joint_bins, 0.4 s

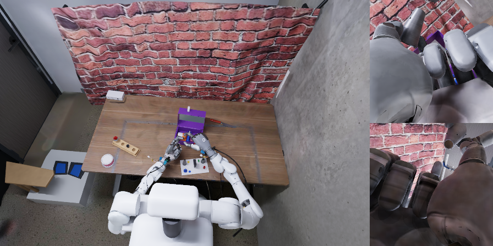R joints -53 -40 -26 -98 -42 32 -24, 504 -11 223, 41 75 -51, -71 -8 -69, 38, tips -63 -140 235, -59 -186 235, -28 -144 134, -8 -148 132, 10 -153 129. L joints 71 17 18 -108 -81 8 3, 520 33 194, 43 -56 71, 49 -52 -71, 25, tips -66 149 218, -67 184 219, -32 146 135, -10 144 129, 6 152 117. Camera -191 -40 1440, 56 3 -83, 8 -100 2

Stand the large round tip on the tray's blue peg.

133 131 124 135 128 132 128 112 128 128 128 128 128 128 128 128 128 128 128 128 128 128 128 128 128 128 128 128 128 128 0 128 128 128 128 128 128 128 128 128 128 128 128 128 128 128
